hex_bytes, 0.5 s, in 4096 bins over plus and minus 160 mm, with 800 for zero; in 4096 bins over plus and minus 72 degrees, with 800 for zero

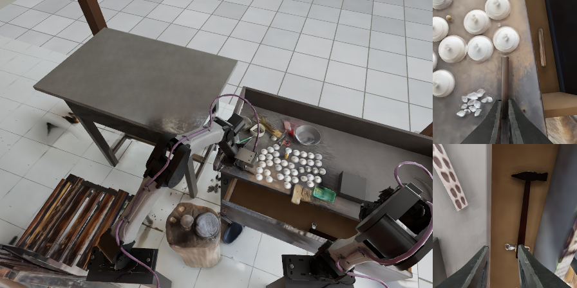R 511 856 249, 11 99 7, -30 10 -95, 29. L 102 867 481, 47 85 -24, -48 2 -88, 7. Camera 881, 0 82 57, 100 0 0

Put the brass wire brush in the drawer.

4263DD654829848475947A269235E380473A7DAFFF
